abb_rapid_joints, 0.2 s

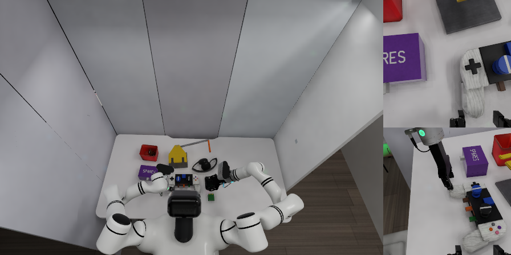R joints 23 77 -112 -88 -82 -69 119, 296 -141 161, 4 62 -78, 98 -17 -9, 50. L joints -39 -105 129 102 145 92 -234, 295 104 77, 20 -6 -98, -24 -97 1, 46. Camera -121 -16 1337, 57 -2 -82, -1 -100 1
T_ROB_R: MoveAbsJ [22.6,77.0,-111.7,-88.3,-81.8,-68.6,118.9], vmax, fine, tool0;
T_ROB_R: g_MoveTo 49.9;
T_ROB_L: MoveAbsJ [-39.3,-105.1,129.5,102.0,144.8,92.5,-233.8], vmax, fine, tool0;
T_ROB_L: g_MoveTo 46.0;

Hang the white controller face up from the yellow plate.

T_ROB_R: MoveAbsJ [19.7,79.0,-105.7,-81.0,-72.7,-74.0,90.6], vmax, fine, tool0;
T_ROB_R: g_MoveTo 50.0;
T_ROB_L: MoveAbsJ [-39.4,-106.0,129.9,102.3,145.8,93.4,-234.8], vmax, fine, tool0;
T_ROB_L: g_MoveTo 46.3;
